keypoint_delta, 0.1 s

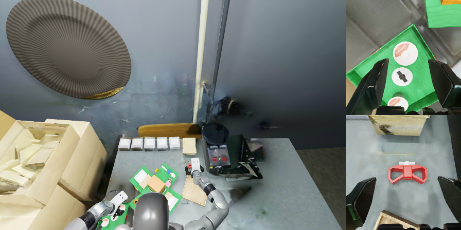R 147 1025 448, -3 70 71, 100 0 4, 81. L -282 1010 200, 19 96 19, 74 -1 -68, 51. Camera 1071, 1 75 66, 100 -1 0

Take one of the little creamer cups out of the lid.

R500500500497500501506498502 L499509498501500504506502496
